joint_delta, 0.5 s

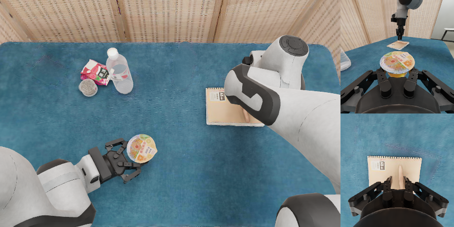R joints 3 34 -2 -105 7 141 -57, 653 -225 61, 3 7 -100, 14 -99 -6, 36. L joints 3 16 1 -158 -123 113 130, 423 112 72, 58 -74 -34, -78 -62 0, 61. Camera 256 -5 858, 37 4 -93, 12 -99 0

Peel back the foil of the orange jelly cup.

R391386601375689477347499 L500503500500500499501460
